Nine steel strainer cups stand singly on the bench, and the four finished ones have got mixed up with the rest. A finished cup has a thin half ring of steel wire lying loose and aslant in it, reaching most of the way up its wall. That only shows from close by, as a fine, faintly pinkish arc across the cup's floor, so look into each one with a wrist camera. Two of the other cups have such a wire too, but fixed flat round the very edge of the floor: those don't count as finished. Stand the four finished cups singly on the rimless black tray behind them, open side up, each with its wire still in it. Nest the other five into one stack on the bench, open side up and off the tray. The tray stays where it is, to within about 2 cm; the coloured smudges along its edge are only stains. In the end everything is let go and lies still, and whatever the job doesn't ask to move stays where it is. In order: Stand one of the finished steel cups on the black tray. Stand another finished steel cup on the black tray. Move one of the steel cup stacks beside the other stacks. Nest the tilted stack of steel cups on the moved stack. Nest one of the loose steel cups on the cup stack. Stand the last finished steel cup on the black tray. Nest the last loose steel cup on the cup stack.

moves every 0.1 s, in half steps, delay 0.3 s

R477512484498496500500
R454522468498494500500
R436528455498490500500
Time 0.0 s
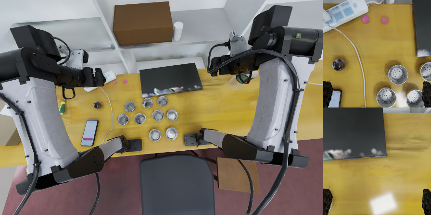C571 R564601325498589546600500506094 L425602315495589546600502508094

R449510462504494498500
R455504464508498499500
R453512464506500499500
R441522457504498498500
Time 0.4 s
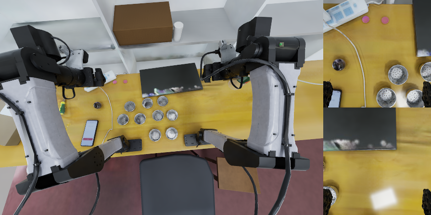C571 R556606321494591541599501512094 L425602315495589546600502508094

R457514466504500498500
R460512469506502499500 L509516493496504500500
R456514468504502498500 L517530487492508499500
R443522459504500498500 L526542480490510499500
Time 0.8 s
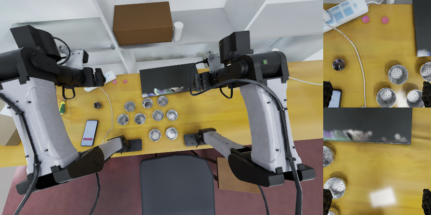C571 R546610313492591540598501518094 L425602315495589546600502508094

R460514471504504498500 L523526484496510502500
R462514471506506500500 L523520484500510504500
R458514468506506500500 L523520484502512504500
R445522459504500500500 L528530480498512504500
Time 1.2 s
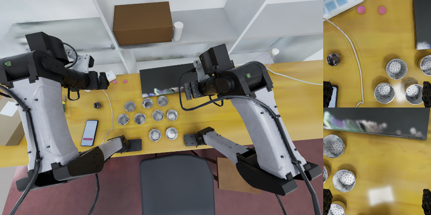C571 R537614307491592538597500524094 L427608313498592539600500506094

R460514471506504500500 L521522486498510504500
R464514475506508500500 L519522488498512504500
R458516472506506500500 L519526486498512502500
R445524463504502500500 L526534480496514502500
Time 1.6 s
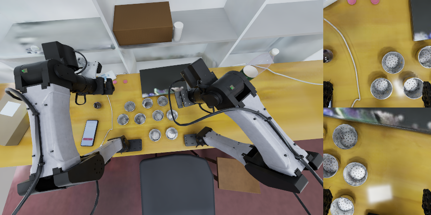C571 R526619299489593536595499530094 L432614309500594535600500500094

R460520475504504500500 L521524484498512502500
R458522476504506500500 L521522486500512504500
R452522474504506500500 L523526486498512504500
R443528467504500498500 L526534480496514504500
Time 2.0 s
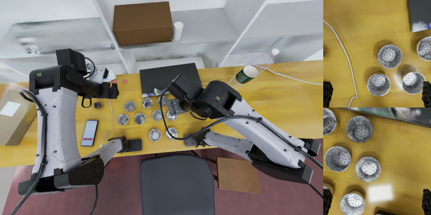C571 R518623292488593535594499534094 L435620307502595531600499495094

R454524476 L519526484498510502500
R463520483504506500500 L515520487498508502500
R469514487506506500500 L515516489500508502500
R471514488504502500500 L515516489500508502500
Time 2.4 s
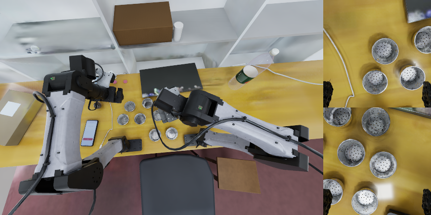C571 R509627286488593533593499537094 L439626304504596527599499490094

R475514488 L513514489500506502500
R481510492 L509508491
R485508493 L509506493502504502500
R488508495506502499500 L507506491500504502500
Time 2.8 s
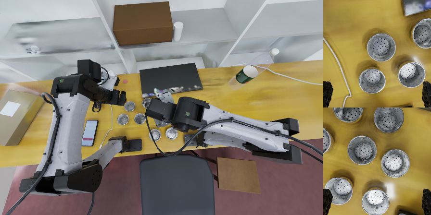C571 R504629283487593533593500537094 L441629303504597524599499487094

R490506497 L507506493
R490506497 L507506491
R490508497504500496500 L507506491500502500500
R494506500504500496500 L505504492
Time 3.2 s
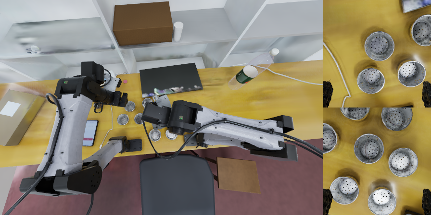C571 R501631281486594533593501538094 L442630302505597524599499484094

R498502502504502496500 L504500494
L502498494
R502500504506500497500 L502498494
R504498504506500499500 L502498494
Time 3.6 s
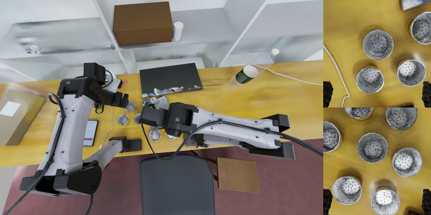C571 R499632280486594532592501538094 L443632302505597523599499483094

R504498504506500499500 L502498494
R504498504 L502496494
R504498504 L502498496
R504500502
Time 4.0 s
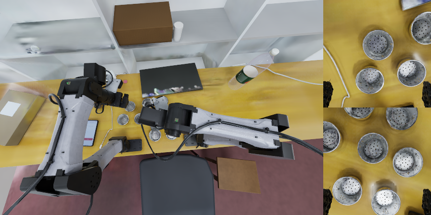C571 R499632280486593533592500538094 L443632302505597523599499483094

hold
hold
hold
hold
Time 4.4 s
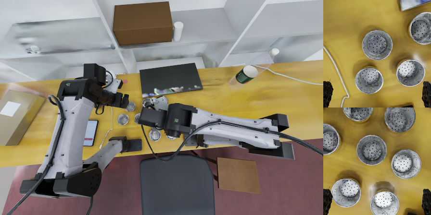C571 R499632281487593535593499538094 L443631302505597524599499483094

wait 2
R495524510491490493500 L491526483492494501500
R488548519483480489500 L485552469486486501500
R484552519481478488500 L485550469486484501500
R476562518475472488500 L480552472488480501500
R469566513469464489500 L476552474490476501500
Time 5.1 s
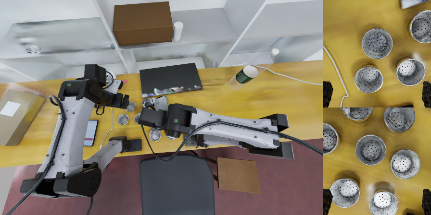C571 R500633281488593534592497539094 L443634300504598521599499484094

R471556512473468492500 L478548478492478501500
R469564511471466492500 L478550474490476501500
R467564511469462491500 L476554476490476501500
R473556510470468494500 L478548478492478501500
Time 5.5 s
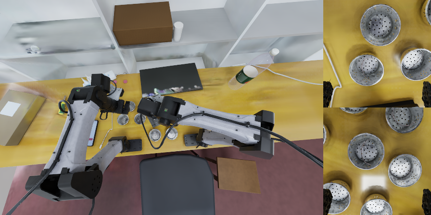C571 R499642286495597525588493547094 L441644293503599511600498493094

R473552510472470496500 L480546478490480501500
R469540507474470500500 L481540484492482501500
R469538509476474500500 L481542482492482501500
R469532511478476502500 L483538485492484501500
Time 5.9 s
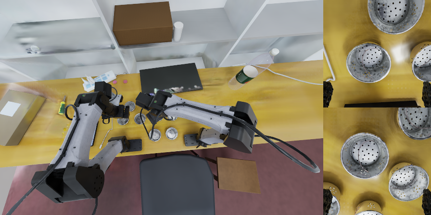C571 R497653289501599513581491559094 L438652288502600504600498503094

R471514508481482506500 L487526491494488501500
R474510504485488509500 L490522497496492502500
R478512500489492509500 L494522501498494502500
R480516498489496507500 L494526500
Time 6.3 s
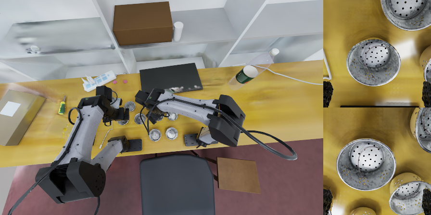C571 R496660291505600505574493567094 L437658285501600501599499510094

R484520497489498507500 L494524500
R488524495490498505500 L496524500
R493528493490498503500 L496522502
R495528492488498503500 L496522500
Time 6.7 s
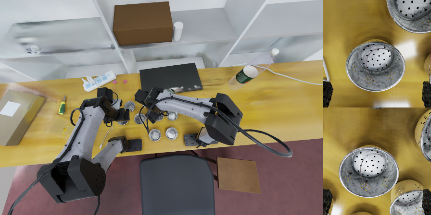C571 R494661292503600504572495570094 L436661285500600501599500512094

R495522492488498503500 L496514502
R495516492488498503500 L496510500
R493512491490498503500 L496506500
R495510492488498503500 L496506498
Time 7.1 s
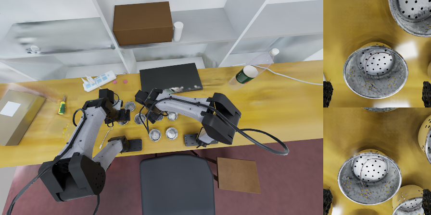C571 R493663292503600504572495570094 L436664285500600501599500513094

R497512492488498501500 L496506496
R497512490488498501500 L496506496494498500500
R497508492490498501500 L496504496
R496502496494498501500 L496502496
